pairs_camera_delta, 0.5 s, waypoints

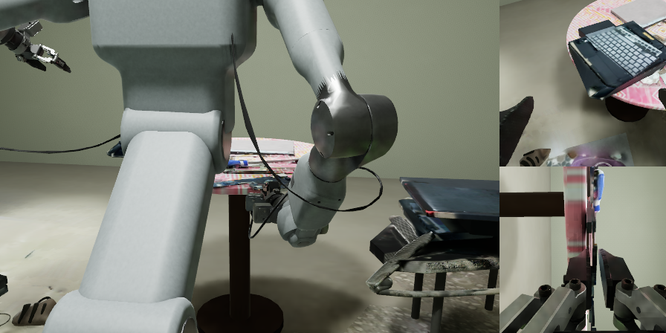R 40 58 1293, -19 -24 95, 0 -97 -24, 12. L -538 -267 1325, 42 37 83, 86 14 -50, 100. Camera 386, 0 -97 -25

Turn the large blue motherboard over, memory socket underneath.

R: position x=-2 y=+0 z=+1 rotation rx=+0.3 ry=-0.1 rz=+0.1 grip=+34
